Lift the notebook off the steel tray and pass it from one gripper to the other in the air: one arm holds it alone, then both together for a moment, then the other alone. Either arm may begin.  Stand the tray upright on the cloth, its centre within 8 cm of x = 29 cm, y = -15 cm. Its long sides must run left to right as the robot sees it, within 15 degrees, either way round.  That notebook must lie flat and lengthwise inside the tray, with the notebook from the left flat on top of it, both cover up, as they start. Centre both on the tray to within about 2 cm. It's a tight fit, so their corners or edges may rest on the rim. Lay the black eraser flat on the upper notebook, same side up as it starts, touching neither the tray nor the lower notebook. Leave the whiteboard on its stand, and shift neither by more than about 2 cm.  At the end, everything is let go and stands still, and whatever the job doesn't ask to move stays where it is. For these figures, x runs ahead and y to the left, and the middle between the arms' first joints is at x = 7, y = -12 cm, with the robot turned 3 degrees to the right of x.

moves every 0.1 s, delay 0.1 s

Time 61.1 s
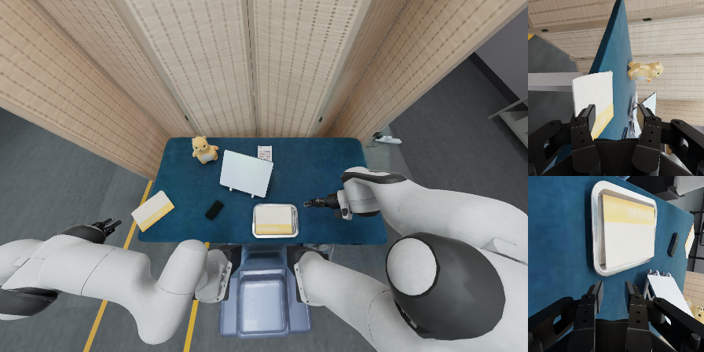C568 R557696285425566501434425501028e569554228 L304701268566527571521404517050e357617230

L500504495498501496500
L500504494497501496500
L500504494497501496500
L500504494497501496500
L500504494497501496500
L500504494497501496500
L500504494498501497500
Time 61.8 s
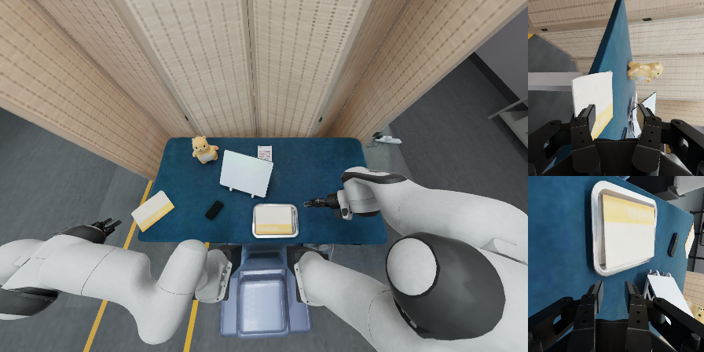C568 R557696285425566501434425501028e569554228 L304701268566526570520404518050e357618229

L500503495
L500502496
L500501498
hold
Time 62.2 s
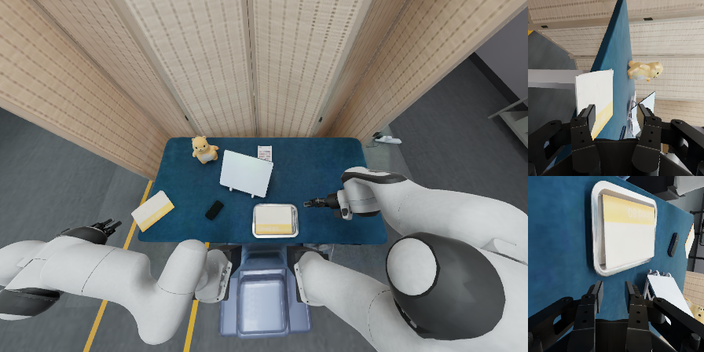C568 R557696285425566501434425501028e569554228 L304701267566526570518403518050e357619229

hold
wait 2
L502506500
L502512501
L503525504499502499500
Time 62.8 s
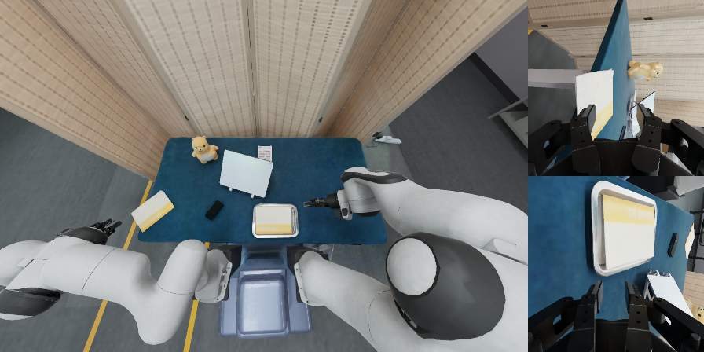C568 R557696285425566501434425501028e569554228 L304702267567526570518403519050e356620229

L503535507
L503542509
L503544510499502501500
L506537511
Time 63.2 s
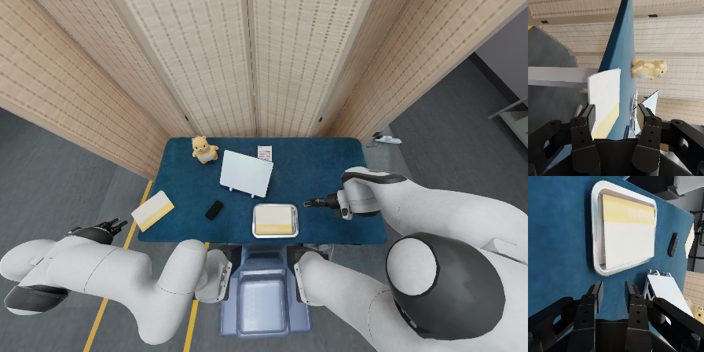C568 R557696285425566501434425501028e569554228 L306710269568524569516403518050e356626229

L508528513
L509516515
L511508516500500503500
L513504517500500504500
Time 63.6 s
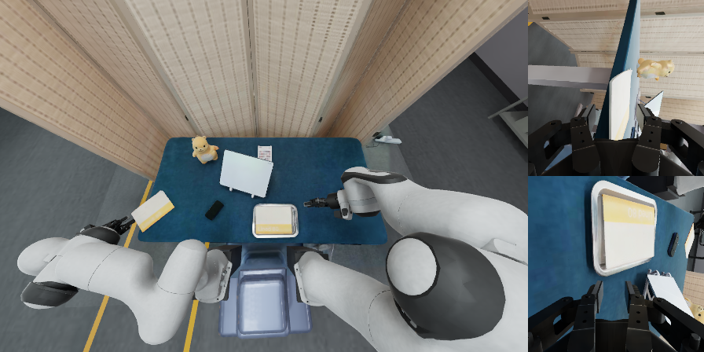C568 R557696285425566501434425501028e569554228 L308718272569523568515403518050e355631230

L516502517500500504500
L517500516500499503500
L516498515500499503500
L512496510500498503500
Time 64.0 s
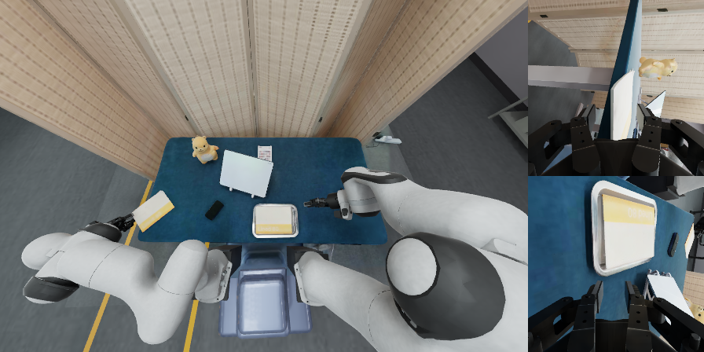C568 R557696285425566501434425501028e569554228 L311720276570524567515403518050e356631232

L508496506500498503500
L505493502500498503490
L503490500501498503490
L502488500501498503481
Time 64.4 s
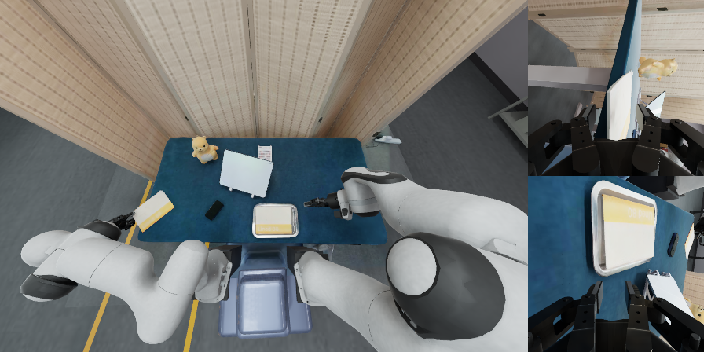C568 R557696285425566501434425501028e569554228 L313719278571524567515403518045e357629234

L502487499501498502490
L502486499501498502480
L503485498501498501489
L504484498502499501480
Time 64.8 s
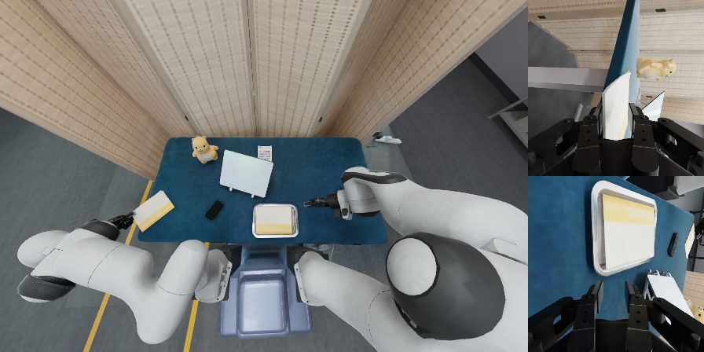C568 R557696285425566501434425501028e569554228 L312717278570524567516403518025e357627234

L505483498502499500490
L505482498502499500481
L506481499501499500490
L506484499501498500491
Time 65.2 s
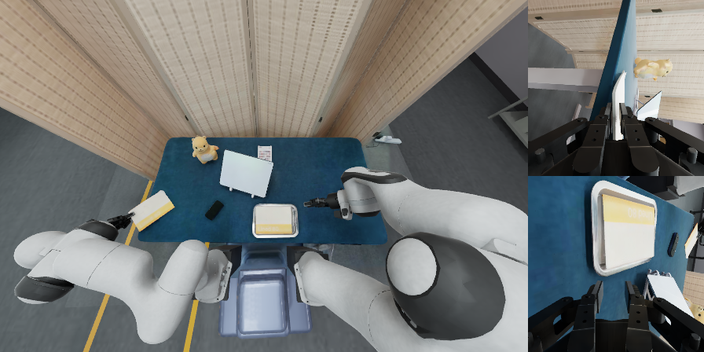C568 R557696285425566501434425501028e569554228 L312714278570522567515403516008e357626234

L505490499500498501494
L506490501499498501495
L508485502499498501495
L512471506
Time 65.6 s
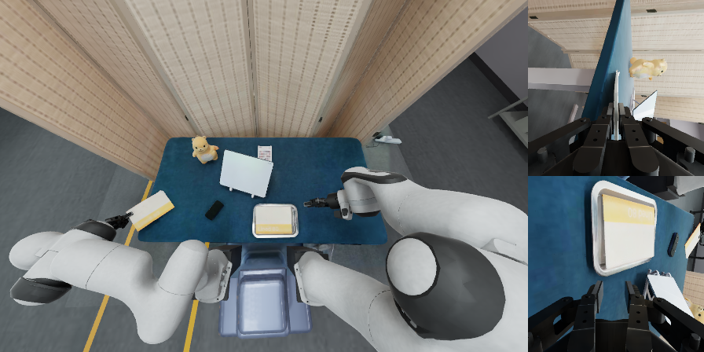C568 R557696285425566501434425501028e569554228 L312711277571521568514402515005e357624234

L517458509
L533450511499501502495
L550446511498503503495
L572450508497506504495
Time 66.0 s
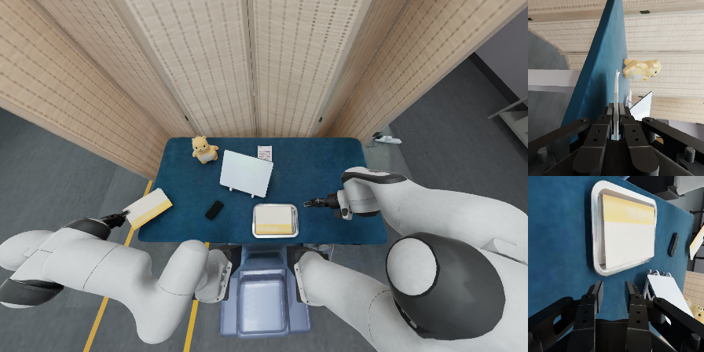C568 R557696285425566501434425501028e569554228 L314703279571521568514402515005e359616235

L588456504498508505495
L600462501498509506495
L606466499499509506495
L609469497499509506495
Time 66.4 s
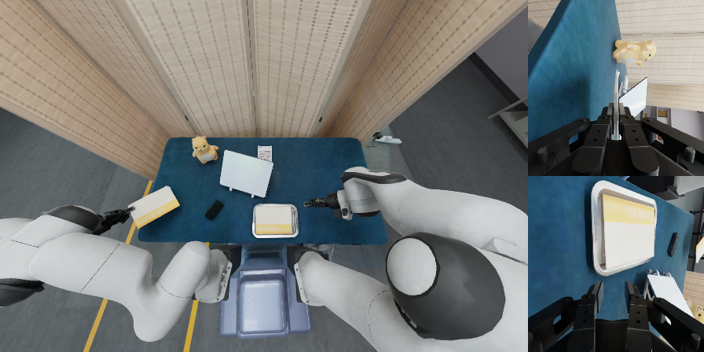C568 R557696285425566501434425501028e569554228 L333691281577524560518403516005e369596241

L610471496499509506495
L610475495500509506495
L611477494500509507495
L611481493501510507495
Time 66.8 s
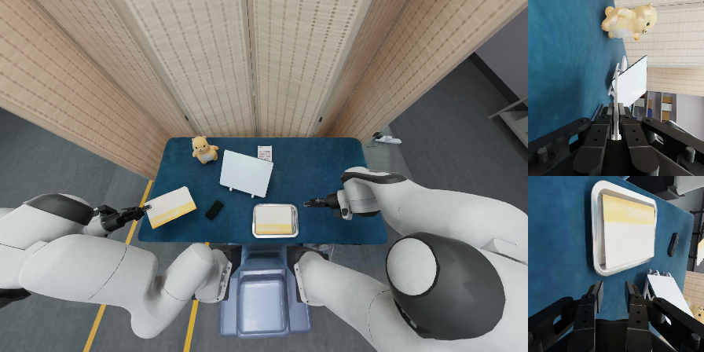C568 R557696285425566501434425501028e569554228 L360684282582528551523404516005e384578243

L612484492501511507495
L612487491501511507495
L611491491501512507495
L611493491501512507495
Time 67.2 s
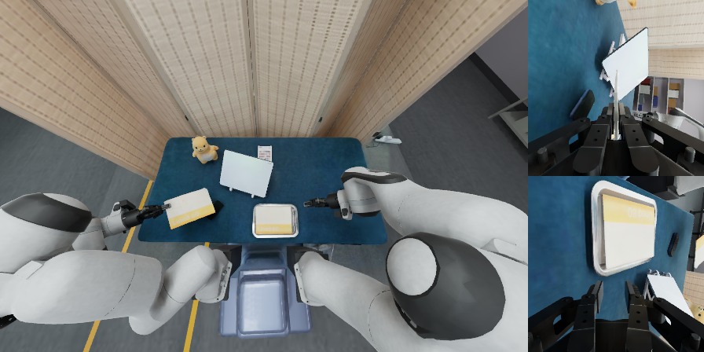C568 R557696285425566501434425501028e569554228 L387681282585532542528405515005e400565239

L611494490501513506495
L611495490500513506495
L609496490500513506495
L608496492500513507495
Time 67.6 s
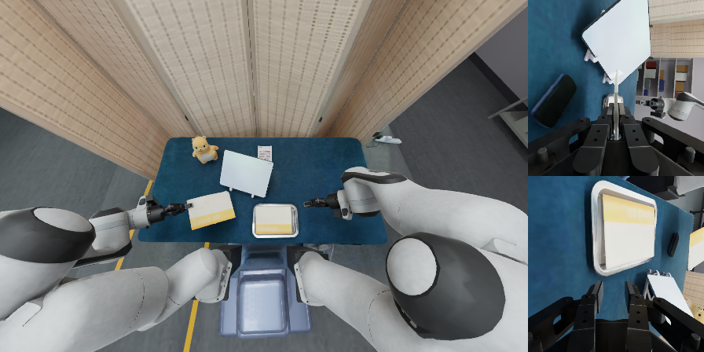C568 R557696285425566501434425501028e569554228 L415680282589535530533406511005e414557231

L607496494500512507495
L605496494500512507495
L603497493499513507495
L596498491499513507495
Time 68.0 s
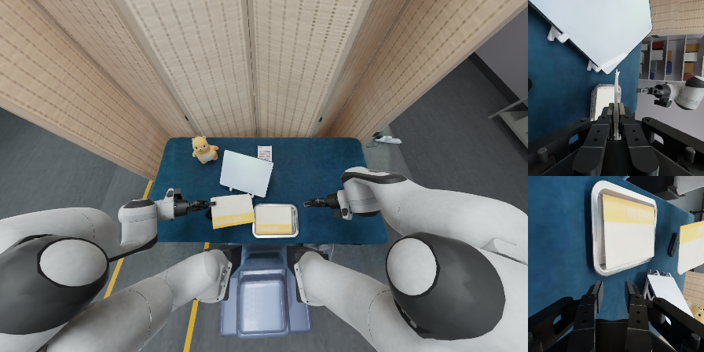C568 R557696285425566501434425501028e569554228 L444679285590539517539408507005e426553223

L589500490499512507495
L578503488500511506495
L568505486500509505495
L556509483500507505495
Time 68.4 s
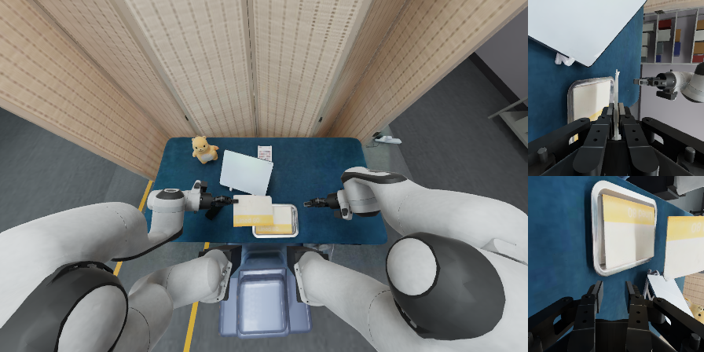C568 R557696285425566501434425501028e569554228 L470678287590543505543410503005e434552218

L547511482500505504495
L540515479500503504495
L535519477500502503495
L531523475499501503495
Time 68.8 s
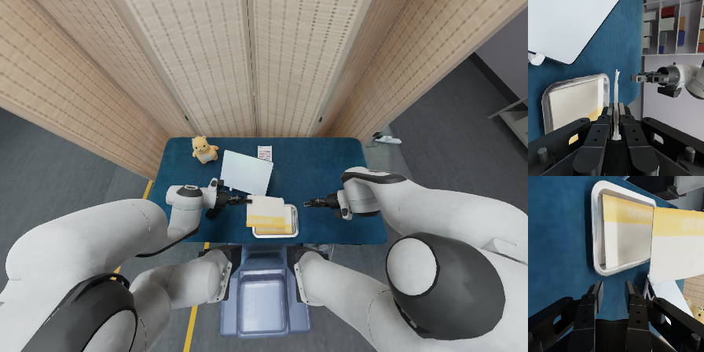C568 R557696285425566501434425501028e569554228 L485679286590545500545410500005e437552219

L527525474
L520524476
L514523477
L506519480
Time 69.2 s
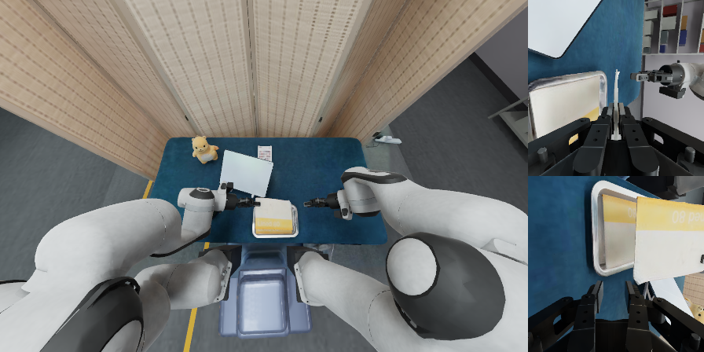C568 R557696285425566501434425501028e569554228 L494682283589545500545411501005e439552220

L501516483501501503495
L498513484502501503495
L497512485502501502495
L497511485502501502495
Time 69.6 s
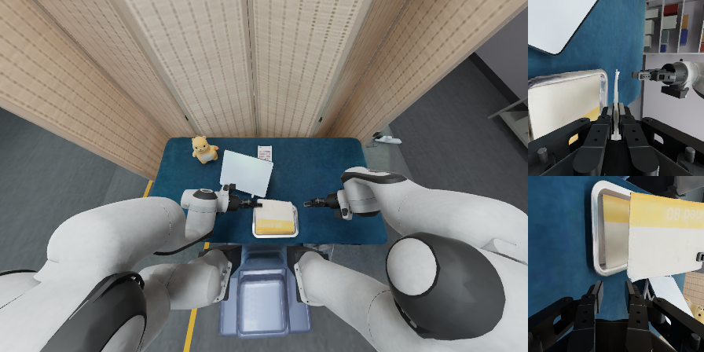C568 R557696285425566501434425501028e569554228 L496684282589545499545411502005e439553222

L497511485
L497511485
L497511485
L497511485
L497510486
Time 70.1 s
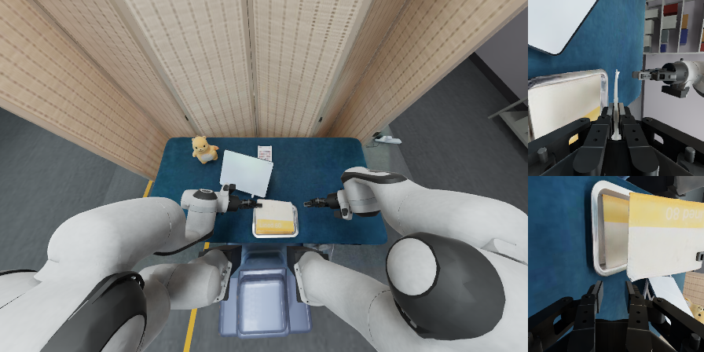C568 R557696285425566501434425501028e569554228 L496684282589545500545411501005e439553222

L498507489
L499503495
hold
hold
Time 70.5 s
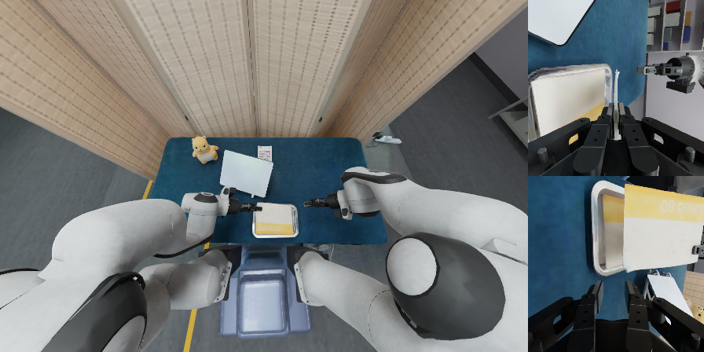C568 R557696285425566501434425501028e569554228 L495686279589546499546411500005e439553223

hold
L503503501
L507506502
L511510503500499500495
L513513504
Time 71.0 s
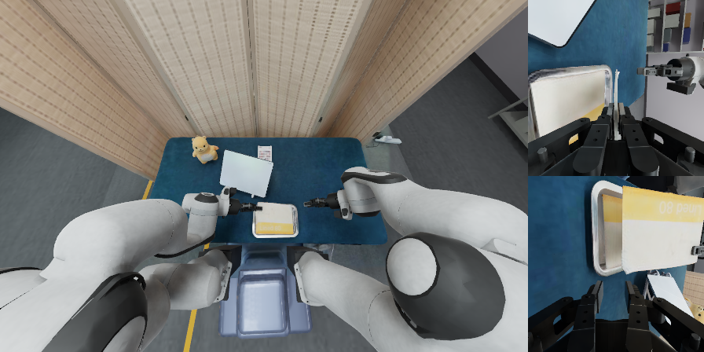C568 R557696285425566501434425501028e569554228 L496687279589546500546411500005e439553223

L512515504
L510515504
L507514505
L505513505
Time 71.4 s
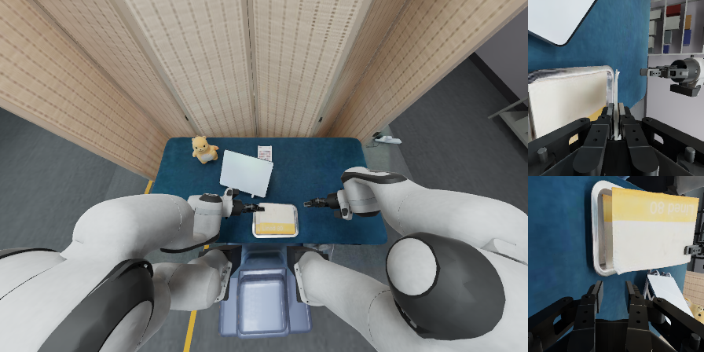C568 R557696285425566501434425501028e569554228 L499690279589546501546411500005e440553228

L504510505
L504506504
L505501504500500500514
L505497504500500500511
